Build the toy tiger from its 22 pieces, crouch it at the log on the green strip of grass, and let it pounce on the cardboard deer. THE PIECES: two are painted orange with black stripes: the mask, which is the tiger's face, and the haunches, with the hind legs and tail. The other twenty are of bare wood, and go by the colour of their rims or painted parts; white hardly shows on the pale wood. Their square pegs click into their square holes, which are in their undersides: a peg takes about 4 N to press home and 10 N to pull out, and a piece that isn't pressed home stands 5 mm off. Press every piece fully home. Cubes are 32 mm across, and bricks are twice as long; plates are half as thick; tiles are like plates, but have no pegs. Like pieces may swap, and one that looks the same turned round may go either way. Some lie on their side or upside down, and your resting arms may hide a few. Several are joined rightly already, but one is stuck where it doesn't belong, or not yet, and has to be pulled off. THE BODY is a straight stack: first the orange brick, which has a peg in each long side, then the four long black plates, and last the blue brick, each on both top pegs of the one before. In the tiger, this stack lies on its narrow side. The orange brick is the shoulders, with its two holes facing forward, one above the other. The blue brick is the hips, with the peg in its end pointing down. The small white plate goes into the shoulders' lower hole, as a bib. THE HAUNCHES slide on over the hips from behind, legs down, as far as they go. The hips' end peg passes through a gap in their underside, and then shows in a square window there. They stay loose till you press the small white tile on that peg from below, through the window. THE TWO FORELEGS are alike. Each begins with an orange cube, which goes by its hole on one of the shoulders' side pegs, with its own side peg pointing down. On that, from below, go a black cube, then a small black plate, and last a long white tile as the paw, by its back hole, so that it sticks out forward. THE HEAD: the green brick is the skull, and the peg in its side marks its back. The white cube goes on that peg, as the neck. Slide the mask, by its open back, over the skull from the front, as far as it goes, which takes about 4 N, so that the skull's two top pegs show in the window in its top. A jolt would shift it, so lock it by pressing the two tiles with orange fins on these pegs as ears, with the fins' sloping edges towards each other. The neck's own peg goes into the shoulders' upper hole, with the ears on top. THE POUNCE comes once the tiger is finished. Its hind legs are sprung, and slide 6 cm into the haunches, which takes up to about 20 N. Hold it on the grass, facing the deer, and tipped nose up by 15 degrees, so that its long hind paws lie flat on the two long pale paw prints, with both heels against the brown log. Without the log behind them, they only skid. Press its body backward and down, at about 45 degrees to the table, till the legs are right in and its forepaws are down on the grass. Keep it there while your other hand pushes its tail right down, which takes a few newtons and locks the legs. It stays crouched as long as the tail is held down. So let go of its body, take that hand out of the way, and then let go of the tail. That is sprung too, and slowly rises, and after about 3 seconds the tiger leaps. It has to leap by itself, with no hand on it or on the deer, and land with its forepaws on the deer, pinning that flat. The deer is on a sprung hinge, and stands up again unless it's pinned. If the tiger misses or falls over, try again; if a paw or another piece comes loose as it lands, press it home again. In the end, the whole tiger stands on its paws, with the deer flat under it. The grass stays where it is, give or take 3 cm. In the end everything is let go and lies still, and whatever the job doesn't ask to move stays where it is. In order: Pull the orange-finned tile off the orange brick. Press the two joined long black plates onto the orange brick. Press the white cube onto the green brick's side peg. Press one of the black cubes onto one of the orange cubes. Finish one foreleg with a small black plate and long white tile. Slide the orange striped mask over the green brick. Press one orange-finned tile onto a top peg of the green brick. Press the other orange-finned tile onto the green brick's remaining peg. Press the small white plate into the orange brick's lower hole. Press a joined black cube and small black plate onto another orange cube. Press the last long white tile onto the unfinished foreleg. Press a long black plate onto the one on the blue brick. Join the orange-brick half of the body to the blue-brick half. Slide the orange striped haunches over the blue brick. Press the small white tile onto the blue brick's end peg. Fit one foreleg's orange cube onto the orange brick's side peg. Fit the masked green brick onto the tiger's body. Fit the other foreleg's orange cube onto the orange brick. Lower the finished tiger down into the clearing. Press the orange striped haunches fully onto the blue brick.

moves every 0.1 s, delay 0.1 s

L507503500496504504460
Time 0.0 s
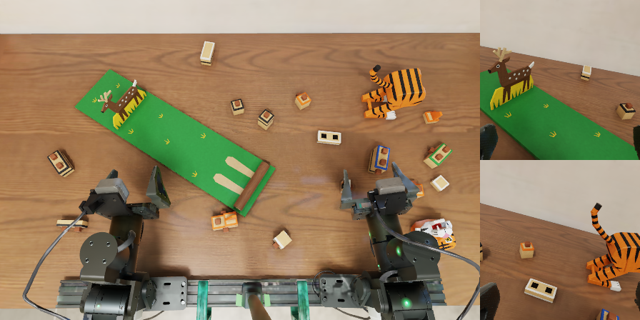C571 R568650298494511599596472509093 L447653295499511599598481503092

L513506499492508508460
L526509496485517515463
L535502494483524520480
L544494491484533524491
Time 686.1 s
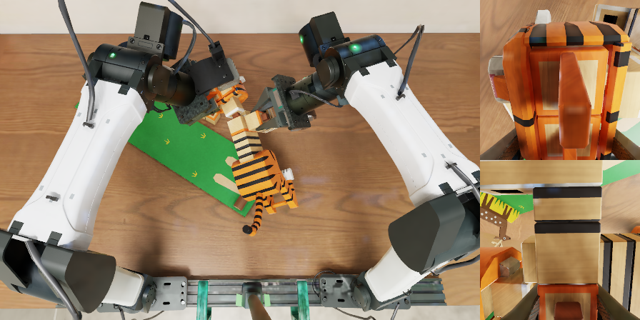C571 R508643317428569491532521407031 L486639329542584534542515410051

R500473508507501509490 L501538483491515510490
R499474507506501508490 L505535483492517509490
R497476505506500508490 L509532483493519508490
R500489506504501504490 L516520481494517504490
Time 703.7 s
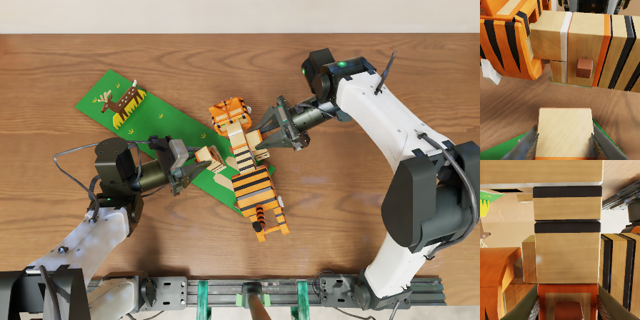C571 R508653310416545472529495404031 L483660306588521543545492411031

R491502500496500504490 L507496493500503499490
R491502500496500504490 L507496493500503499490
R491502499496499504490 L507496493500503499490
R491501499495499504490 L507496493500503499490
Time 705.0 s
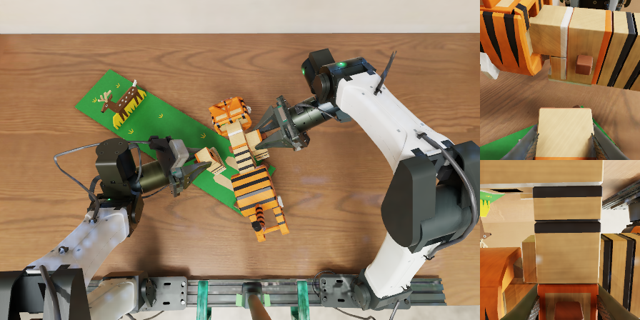C571 R508654310415545472529495404031 L483661305588522543546490412031

R492501501497500504490 L507492494503504499490
R494499501498500503490 L508492494503504499490
R497498501 L507492494503504499490
R498498501 L507492494503504499490
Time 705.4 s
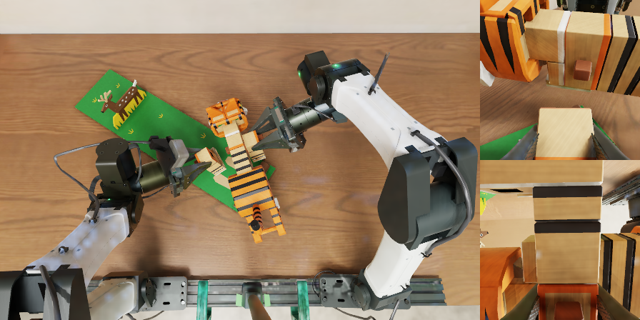C571 R506654310414542470530493405031 L483661305588522543546490412031

R499499501 L507492494503504499490
L507492494503504499490
R499499501 L507492494503504499490
R499499501 L506492495503503499490
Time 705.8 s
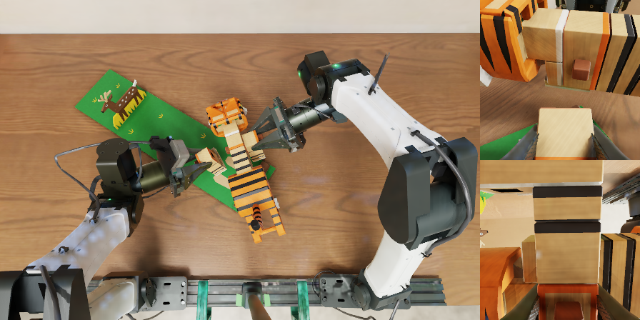C571 R506654310414542470530493405031 L484661305588522542545490411031

R499499501 L504493496502502499490
R499499502 L503496497
R499499501 L502498497
R499499501 L502499497
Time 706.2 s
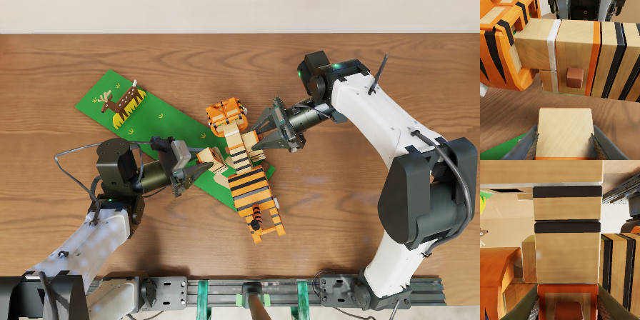C571 R506654310414542470530493405031 L485660305588521542544492411031

R499499501 L502499497
L502499497
L502499497
L502499497
L501499497
L501499497
L501499497
L501499497
L501499497
L501499497
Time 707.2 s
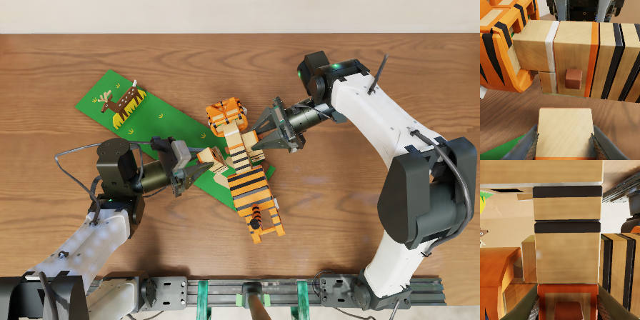C571 R506654310414541470530492405031 L485659305588521542544493411031

L501500498
hold
hold
hold
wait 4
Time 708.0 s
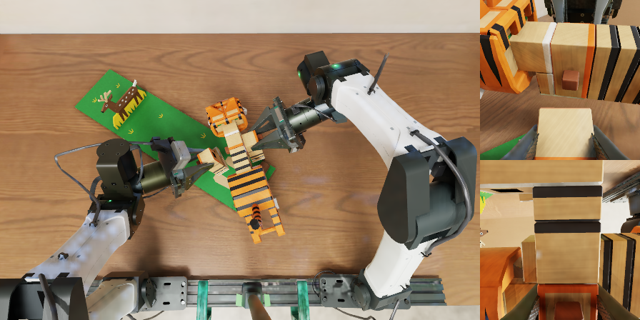C571 R506654310414541470530492405031 L485659304589520541544492410031

L503501499499501499490
L506501499499501498490
L509501500498501497490
L509504500495500497490
L508505502494499498490
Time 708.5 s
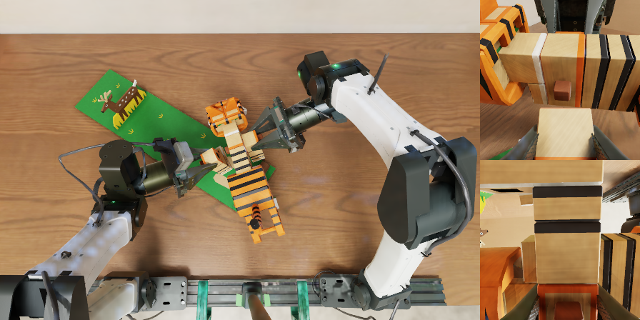C571 R506654310414541470530492405031 L487658304590517540541493409031

L507505504495498500490
L506504507497497501490
L505503508498497501490
R499500500 L504502509499497501490
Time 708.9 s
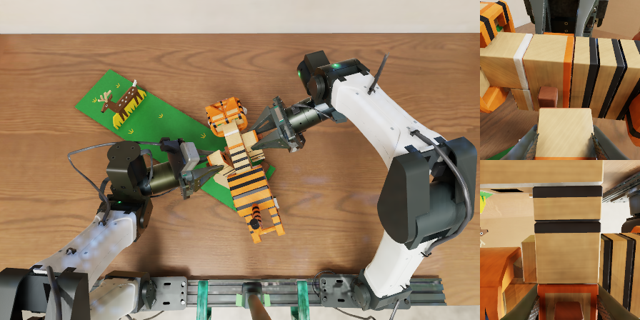C571 R506654310414541470530493405031 L491658303591517537539489409031

R498500499 L504500509499497501490
R497500498499499501490 L503499509
R498500497 L502498510501498501490
R498500498 L500498510
